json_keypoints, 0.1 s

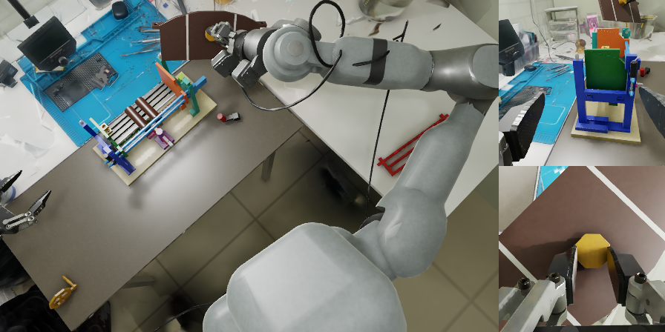R 596 -190 268, 78 11 -61, 53 39 75, 28. L 526 330 213, 40 -90 -17, -91 -41 0, 80. Camera 98 34 1074, 22 -14 -96, -55 -84 0
{"right": {"points": [501.7, -203.4, 341.4, 583.2, -199.2, 250.3, 608.5, -180.6, 286.3]}, "left": {"points": [478.1, 437.5, 233.4, 481.1, 309.3, 212.8, 571.8, 350.0, 212.4]}}

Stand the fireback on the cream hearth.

{"right": {"points": [498.9, -149.1, 350.4, 594.0, -135.5, 277.9, 602.0, -125.2, 293.0]}, "left": {"points": [477.9, 437.3, 233.3, 480.6, 308.9, 212.7, 572.2, 350.1, 212.4]}}
